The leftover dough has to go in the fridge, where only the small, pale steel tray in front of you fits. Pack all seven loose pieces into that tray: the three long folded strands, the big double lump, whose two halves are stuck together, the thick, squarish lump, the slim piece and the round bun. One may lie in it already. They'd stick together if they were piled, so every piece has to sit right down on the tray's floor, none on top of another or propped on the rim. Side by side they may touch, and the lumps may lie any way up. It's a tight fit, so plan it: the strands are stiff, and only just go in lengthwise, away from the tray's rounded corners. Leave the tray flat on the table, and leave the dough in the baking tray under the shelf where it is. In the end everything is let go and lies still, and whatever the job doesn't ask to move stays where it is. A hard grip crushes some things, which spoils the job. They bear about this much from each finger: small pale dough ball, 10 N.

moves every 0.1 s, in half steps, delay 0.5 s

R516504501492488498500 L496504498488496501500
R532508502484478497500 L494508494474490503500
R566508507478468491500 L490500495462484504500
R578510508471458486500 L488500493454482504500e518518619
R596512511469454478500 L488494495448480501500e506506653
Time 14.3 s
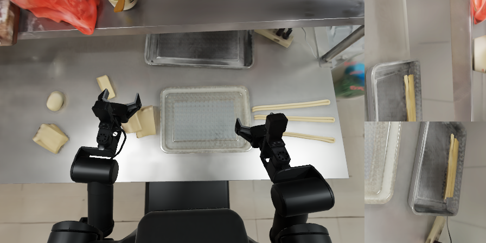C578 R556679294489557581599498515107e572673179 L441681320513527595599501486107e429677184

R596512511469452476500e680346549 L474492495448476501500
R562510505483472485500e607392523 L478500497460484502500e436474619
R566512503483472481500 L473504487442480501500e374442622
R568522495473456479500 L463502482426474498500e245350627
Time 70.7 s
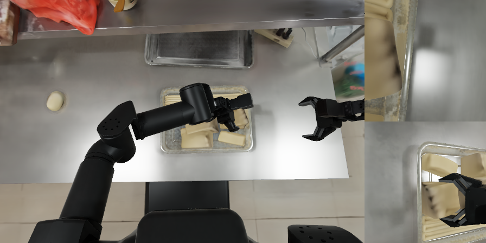C578 R597687288450586500501500600106e629603210 L552721298559581496508489401092e451646265

L494504502
L496502502
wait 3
L500472500
L500444500
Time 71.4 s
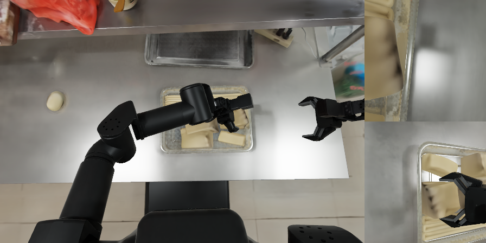C578 R597687288450586500501500600106e629603210 L551722298558581496508489401094e450646265

L486420507502494498500
L468416508502486498500
L425432512502472500500
L395446513502462502500
L375470510498456502500
L375482508498456500500
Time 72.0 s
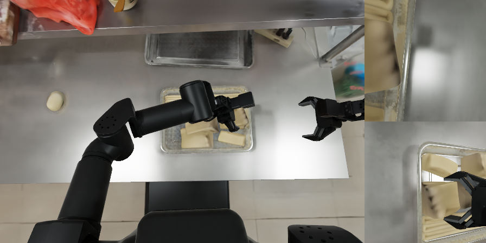C578 R597687288450586500501500600106e629603210 L550715298557582496509489401094e447644266

L369496509498454502500
L367500509498452502500
L367502509498452502500
L365504509498452502500
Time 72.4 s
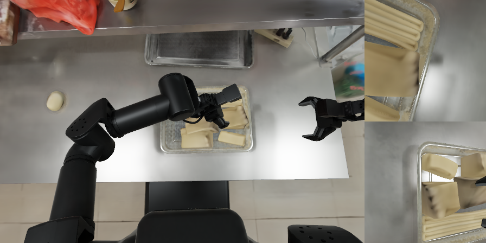C578 R597687288450586500501500600106e629603210 L536704300555583508528491404094e434645266

L365504511498452502500
L365504511498452504500
L365504509496452504500
L363504509496454502500
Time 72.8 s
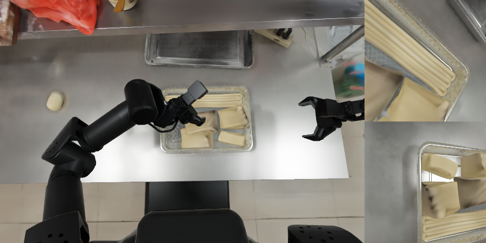C578 R597687288450586500501500600106e629603210 L505702303546585528562492422094e414654252

L361504511498452504500
L361504509498452504500
L365504507496454502505
L361504509496452504505e464482450
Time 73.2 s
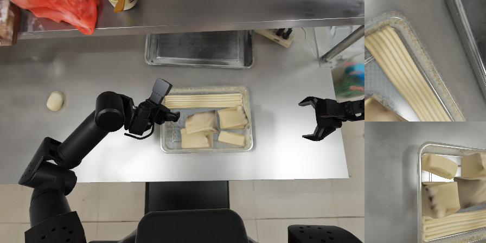C578 R597687288450586500501500600106e629603210 L481702306533586539583493444094e401656240

L359506511494452504500e472484455
L361506509494452502500
L357504511496450502500
L359506507496452502500
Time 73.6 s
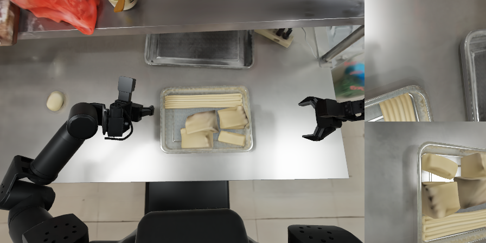C578 R597687288450586500501500600106e629603210 L449703309515587546598494480094e387651226

L359506507494452502500
L359504509494452502500
L359502511496452500500
L359502511496450500500
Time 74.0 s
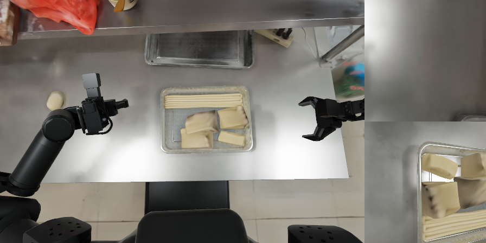C578 R597687288450586500501500600106e629603210 L425703311499589546599496511098e381647219

L361510511494452500500e509508518
L365512515496454500500
L379528518498460498500
L391540521498466498500
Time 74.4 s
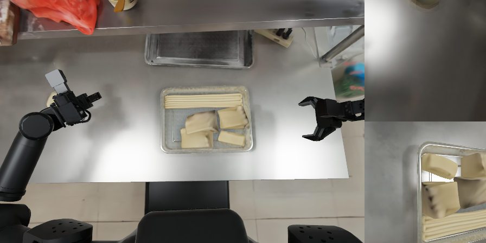C578 R597687288450586500501500600106e629603210 L396704313484590539590497544098e378642215

L433548517498480498500
L465546516500492500500
L488528507
L498510502
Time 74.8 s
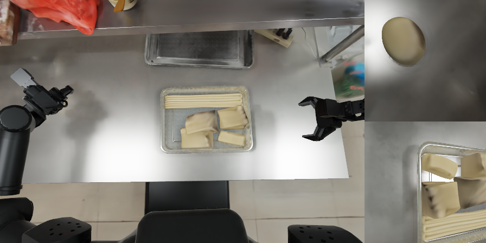C578 R597687288450586500501500600106e629603210 L365707316471592527567500574098e379643219

hold
hold
hold
L492530504
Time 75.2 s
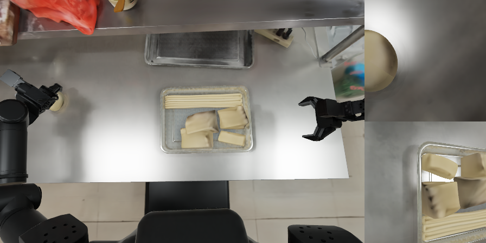C578 R597687288450586500501500600106e629603210 L352715319468592523558500582098e383644227

L482558509500504498500
L484558507
L486542509
L494522506500498500495
L500506500500500500495
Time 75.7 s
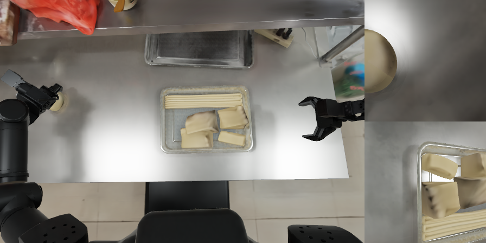C578 R597687288450586500501500600106e629603210 L351717319468592523558500582098e384644229

L500496500500500500494
L500494498500500500494
L500496500500500500494
L498498498500500500494
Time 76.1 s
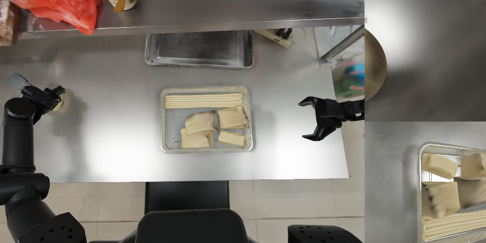C578 R597687288450586500501500600106e629603210 L348727321469592523559500581098e387645234

L498500498500500500494
L498500498500500502494
L496500498500500502494
L498502498500500500495
